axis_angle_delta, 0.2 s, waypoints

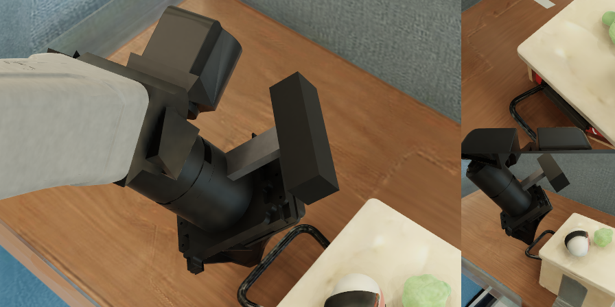R 270 7 41, 44 -43 -79, -70 -71 -1, 0. Camera 23 -181 593, 47 39 -79, 64 -77 0

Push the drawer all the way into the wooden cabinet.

position: -1.9 1.5 1.6; rotation: -0.96 0.00 -0.29 2.4
